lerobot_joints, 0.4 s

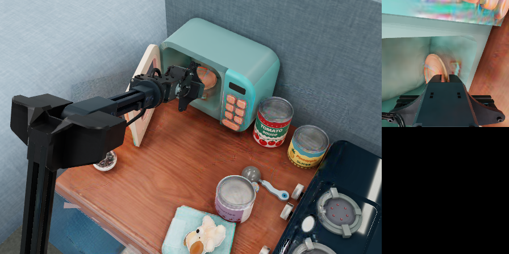R joints 17 34 -1 0 9 90, 486 149 43, 69 21 -69, -66 -21 -72, 10. Camera 67 -192 600, 47 39 -79, 64 -77 0
{"j1.pos": 17.0, "j2.pos": 33.7, "j3.pos": -0.9, "j4.pos": 0.0, "j5.pos": 9.0, "j6.pos": 89.6, "grip.pos": 21}

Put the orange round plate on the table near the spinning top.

{"j1.pos": 16.9, "j2.pos": 32.1, "j3.pos": 0.1, "j4.pos": -1.2, "j5.pos": 9.7, "j6.pos": 91.4, "grip.pos": 0}
